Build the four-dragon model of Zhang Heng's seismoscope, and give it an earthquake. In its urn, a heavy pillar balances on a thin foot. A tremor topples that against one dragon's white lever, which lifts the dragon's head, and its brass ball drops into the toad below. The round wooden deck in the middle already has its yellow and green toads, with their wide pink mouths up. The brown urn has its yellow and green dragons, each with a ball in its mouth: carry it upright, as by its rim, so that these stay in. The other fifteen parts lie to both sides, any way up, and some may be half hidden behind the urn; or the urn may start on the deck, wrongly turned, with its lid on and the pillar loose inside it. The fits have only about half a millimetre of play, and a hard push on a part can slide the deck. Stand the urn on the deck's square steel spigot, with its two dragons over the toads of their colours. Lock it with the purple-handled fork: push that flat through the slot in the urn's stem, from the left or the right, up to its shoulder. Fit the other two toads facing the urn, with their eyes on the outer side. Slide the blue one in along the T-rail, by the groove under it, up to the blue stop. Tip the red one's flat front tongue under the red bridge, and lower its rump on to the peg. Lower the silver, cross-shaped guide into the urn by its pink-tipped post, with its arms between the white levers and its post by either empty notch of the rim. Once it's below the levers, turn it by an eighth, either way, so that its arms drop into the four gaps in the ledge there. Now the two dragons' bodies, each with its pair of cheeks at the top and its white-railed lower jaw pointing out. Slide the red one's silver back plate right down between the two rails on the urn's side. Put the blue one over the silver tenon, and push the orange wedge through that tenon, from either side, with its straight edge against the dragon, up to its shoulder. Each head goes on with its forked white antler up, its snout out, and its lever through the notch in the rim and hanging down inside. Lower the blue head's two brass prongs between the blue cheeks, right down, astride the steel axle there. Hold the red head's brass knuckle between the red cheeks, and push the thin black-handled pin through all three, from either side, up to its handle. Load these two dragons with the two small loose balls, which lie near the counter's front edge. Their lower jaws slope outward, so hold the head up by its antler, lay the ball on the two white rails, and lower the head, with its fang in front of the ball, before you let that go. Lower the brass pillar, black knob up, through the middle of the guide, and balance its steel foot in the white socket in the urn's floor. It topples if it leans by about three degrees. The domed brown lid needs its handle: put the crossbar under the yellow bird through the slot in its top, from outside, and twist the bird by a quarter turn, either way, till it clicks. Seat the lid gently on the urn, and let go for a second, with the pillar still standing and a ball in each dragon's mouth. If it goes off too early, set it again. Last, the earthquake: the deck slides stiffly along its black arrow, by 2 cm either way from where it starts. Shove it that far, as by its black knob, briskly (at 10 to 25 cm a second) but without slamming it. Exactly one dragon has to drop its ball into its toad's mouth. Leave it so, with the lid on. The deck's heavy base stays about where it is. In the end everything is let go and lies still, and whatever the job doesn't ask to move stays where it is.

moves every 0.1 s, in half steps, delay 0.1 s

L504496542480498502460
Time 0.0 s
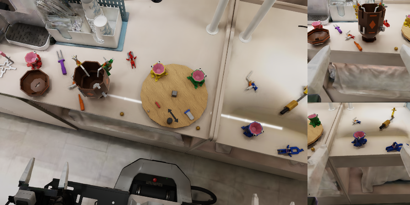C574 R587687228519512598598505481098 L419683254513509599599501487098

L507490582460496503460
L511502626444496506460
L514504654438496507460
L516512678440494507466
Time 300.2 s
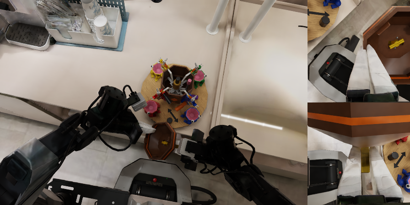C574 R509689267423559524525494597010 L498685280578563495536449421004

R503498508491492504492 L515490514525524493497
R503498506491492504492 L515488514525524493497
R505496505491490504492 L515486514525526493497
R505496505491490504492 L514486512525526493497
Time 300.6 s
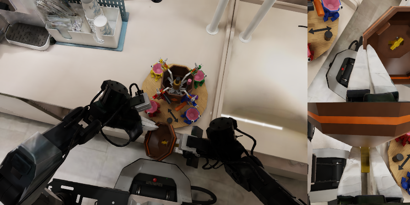C574 R509689267421560514518501598010 L501683281579560491518463409004

R505496507491492504492 L515486514526524495497
R505498507494496503492 L510492510516512497497
R505498507496496503492 L511492506513512496497
R505498503494494503492 L513490504519518494497
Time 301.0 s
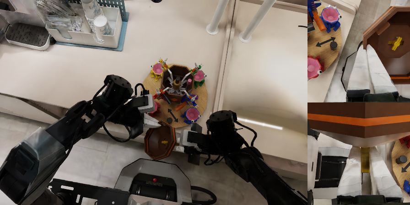C574 R509689267420559508513505599010 L502682282579560489505475403004

R505498505494496503492 L513492504518516497497
R505496505492494503492 L513490504518516497497
R505496503492494503492 L515488503521522494497
R503498506494496503492 L511492504513514496497
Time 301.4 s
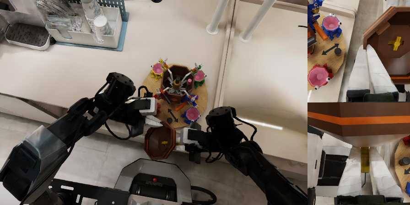C574 R509689267419559501509510599010 L504680283579559486490489401004

R505498505 L507498503
R505496505 L505498503
R505496505 L505498503
R505496505 L505498503
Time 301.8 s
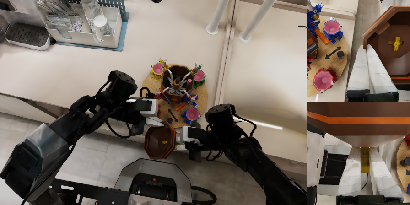C574 R509689267419559500508511599010 L505680283579559485489490401004

R505498503 L503498504
R503498504
hold
hold
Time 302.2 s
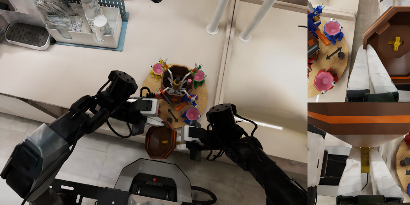C574 R510689267419558500508511599010 L505679283580559485488491401004

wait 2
R500500500500502500514
R500500500500502500511
R502502500500500500508
R502504498
R502504500
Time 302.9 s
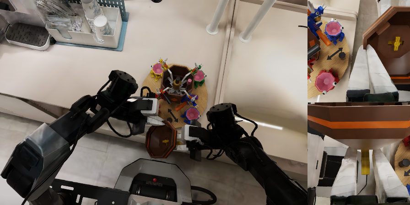C574 R509688268418557500508511599019 L505679283580559486489491401004

hold
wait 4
R522484500
R545470500
R554458504
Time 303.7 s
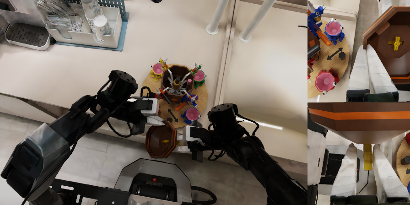C574 R513688267419558498507512599019 L505679283580559486489491401004

R552452507
R534466506478514502500
R520478511454528504500
R512484510440534505500
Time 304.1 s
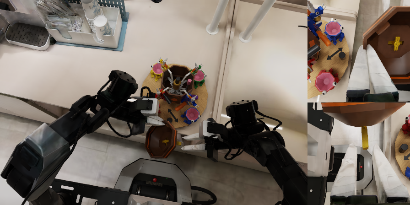C574 R520680267418557498516527595019 L505679283580559486489491401004

R514490512434538504500
R515488514432538504500
R517484513432538504500
R517484513430538505513
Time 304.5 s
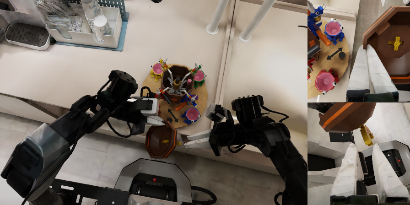C574 R523678269415552493537569562019 L505679283580559485489491401004

R517484513432538504513
R517486515432536504508
R517484515430536505500
R517484515430536505500
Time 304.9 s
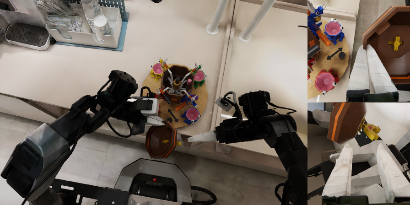C574 R526675270411546491545589509031 L505679283580559485489491401004

R519484515430536505500
R519484515430536505500 L517468503516492497497
R519484515430536505500 L534436508531484494497
R519482515430534505500 L552400505547480489497
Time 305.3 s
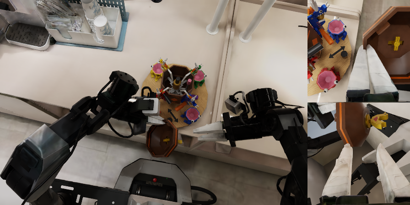C574 R529672272408538492537579452031 L508677285580560496495499400004

R521482514430532505500 L558386504550478487497
R519484517432532504500 L551404499542482486497
R519486517432532504500 L540426497532488488497
R517486513448524503500 L520460496517494493497
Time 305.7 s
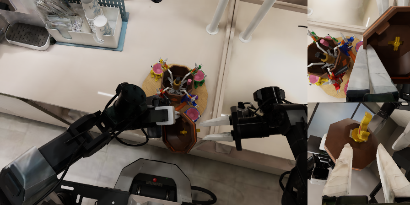C574 R533669275406533496519544412031 L516660286581553523509527404004

R514490510462518503500 L510478498505498495497
R507494507482510503500 L502488500
R503498504 L502490502
L500492502
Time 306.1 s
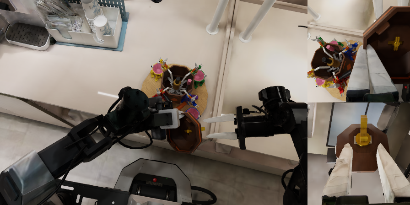C574 R534668276405531498512529405031 L517658286582552524510528405004

L500492502
L500492500
L500492500
L502494500
hold
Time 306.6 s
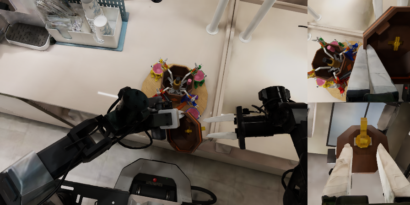C574 R534668276405530498512530405031 L517658286582551525511529405004

hold
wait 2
R477506498498498498500
R455514496
R448514491
